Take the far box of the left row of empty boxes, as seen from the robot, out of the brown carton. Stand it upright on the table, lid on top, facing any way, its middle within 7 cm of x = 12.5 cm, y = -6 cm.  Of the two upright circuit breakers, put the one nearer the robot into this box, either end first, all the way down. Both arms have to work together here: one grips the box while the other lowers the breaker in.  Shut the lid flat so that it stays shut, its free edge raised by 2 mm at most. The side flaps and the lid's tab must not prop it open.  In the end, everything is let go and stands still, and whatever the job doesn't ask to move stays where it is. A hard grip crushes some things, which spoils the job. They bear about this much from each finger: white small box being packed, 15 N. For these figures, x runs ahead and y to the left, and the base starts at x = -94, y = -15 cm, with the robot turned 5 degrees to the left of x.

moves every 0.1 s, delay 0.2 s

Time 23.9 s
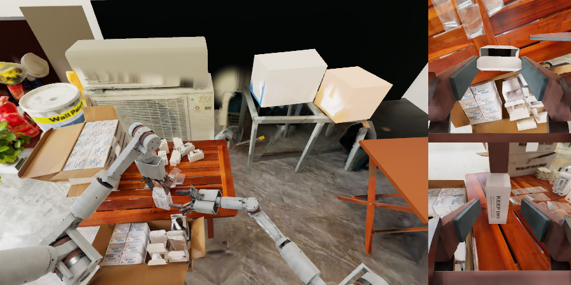C545 R452689356410534527529501596057e574651261 L444679358502600501596499473056e400637293 E500545

R486502503500501500495
R496500500500501500495
R499501499500500500494
R500500500500500500494
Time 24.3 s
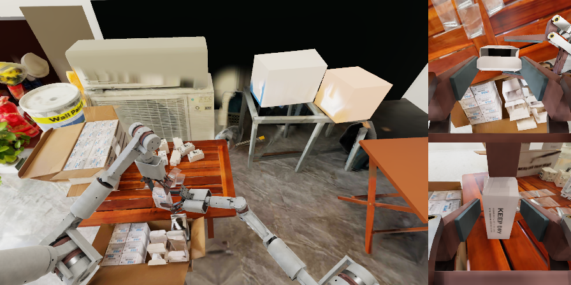C545 R446690358410534528530500595054e568649264 L444679358502600501596499472056e400637293 E500545

R500500500500500500494
R500501500500500500494
R500501500500500500494
R500500500500500500494
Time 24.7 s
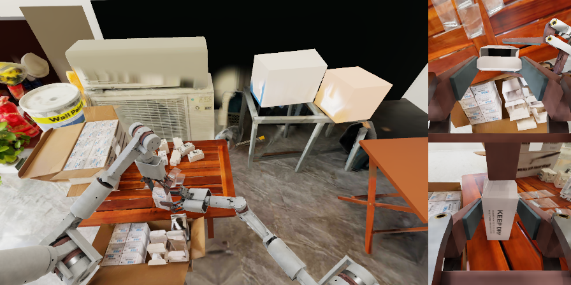C545 R446690358410534528530500595046e567649264 L444679358502600501596499472056e400637293 E500545

R500500500500500500494
R500500500500500500494
R500501500500500500495
hold
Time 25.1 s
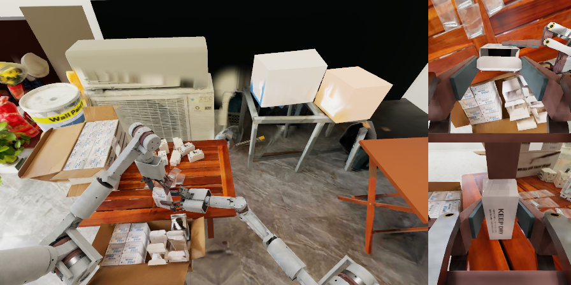C545 R446690358410534528530500595039e567649264 L444679358502600501596499472056e400637293 E500545

hold
hold
R500500500500500500507
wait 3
L500501500500500500512
L500501500500500500512
L500501500500500500509
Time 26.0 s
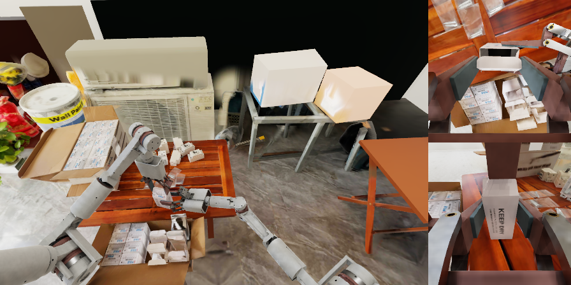C545 R446690358410534528530500595039e567649264 L444679358502600501596499472058e400637293 E500545

hold
hold
hold
hold
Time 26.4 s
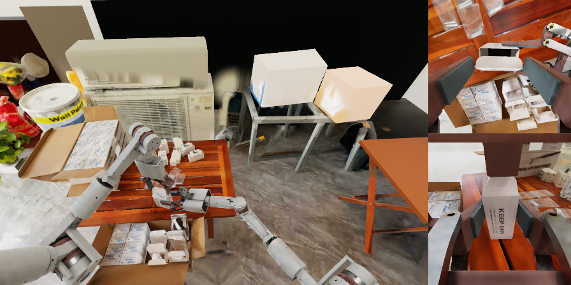C545 R446690358410534528530500595039e567649264 L444679358502600501596499472067e400636294 E500545

L502499507
L504498514500501500500
L505498516500502500500
L504498515
L502499508500501500460
L501501502500500500460
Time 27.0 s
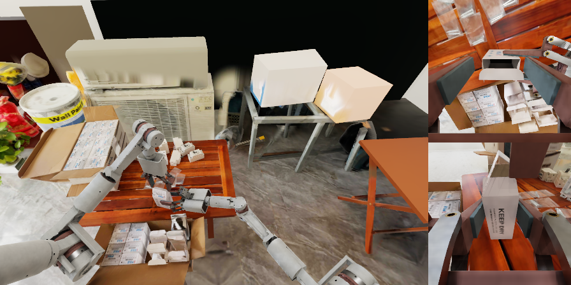C545 R446690358410534528530500595039e567649264 L445680364501600500596500471067e401634296 E500545

L500501500500500500460
L500500500500500500477
L499497495500500500492
L497495490
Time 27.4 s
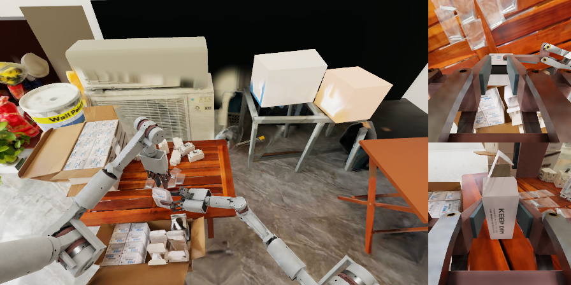C545 R446690358410534528530500595039e567649264 L445679365501600501595499470015e401634297 E500545

L496493487
L496492486
L496495485
L495498483
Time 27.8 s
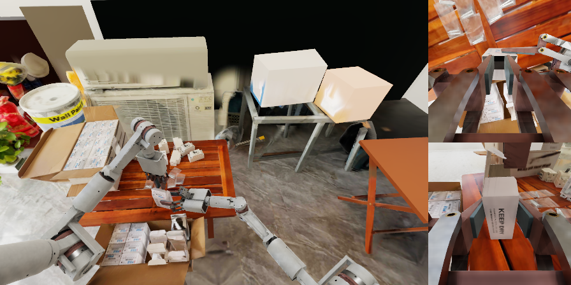C545 R446690358410534528530500595039e567649264 L445676360501600501595499470015e400635295 E500545

L495501482
L496503484
L500503500
L504503515
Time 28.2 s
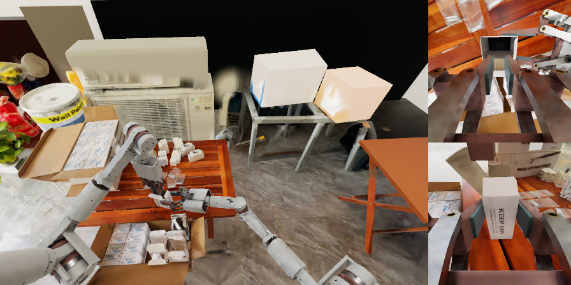C545 R446690358410534528530500595039e567649264 L443676353502600501595498470015e399637292 E500545

L504504516
L503505510
L502509505
L501514502
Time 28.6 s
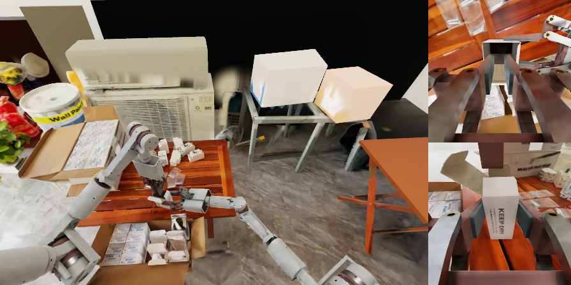C545 R446690358410534528530500595039e567649264 L443678357501600500595499470015e399637293 E500545

L500509499500500501530
L500503499500500500530
L500501500500500500520
hold
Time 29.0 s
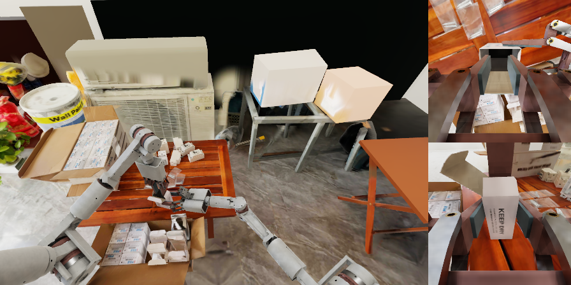C545 R446690358410534528530500595039e567649264 L444681358501600501595499470041e399637293 E500545

hold
hold
hold
hold
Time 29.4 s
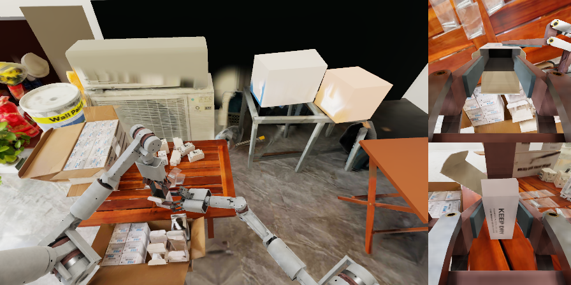C545 R446690358410534528530500595039e567649264 L444681358501600501595499470043e399637293 E500545

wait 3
L500489500
L500477500
L500478504500500500514
L499483508500500499514
L498490516503497499510
L497494523505493500500
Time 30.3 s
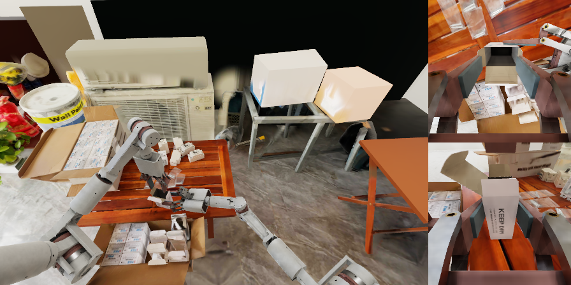C545 R446690358410534528530500595039e567649264 L443673360501600501595499470056e400635296 E500545

L495498535507490500500
L493501548509489500500
L491502553509488500500
L491502556510487499500
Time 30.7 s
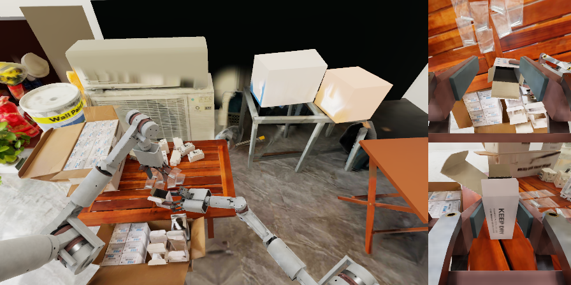C545 R446690358410534528530500595039e567649264 L442672374501599511599501483057e401631300 E500545

L491502556510487499500
L490502557509487500500
L492501553509488500500
L493501548508489500500
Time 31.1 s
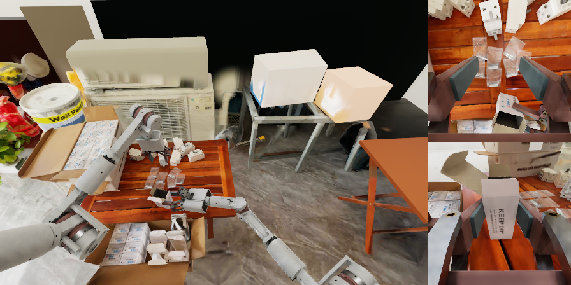C545 R446690358410534528530500595039e567649264 L438673399498597525600501503057e402626306 E500545

L495504532505492500500
L497505519503496500500
L498511511
L499514507
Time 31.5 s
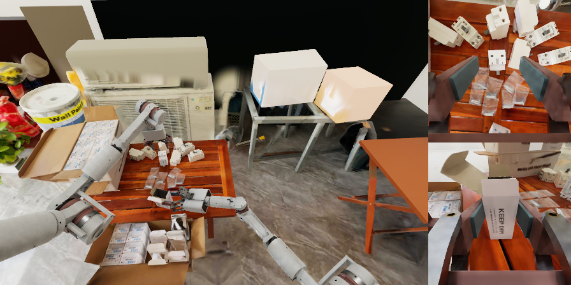C545 R446690358410534528530500595039e567649264 L436674415495594534599500515057e405621310 E500545

L499509503
L500503500
L500500500
hold
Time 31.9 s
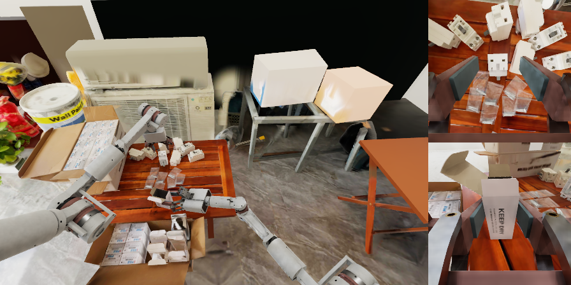C545 R446690358410534528530500595039e567649264 L436679416495594533599500516057e406621310 E500545

L500506498501498500495
L499511495501497500495
L499515496
L499515500
L499514503
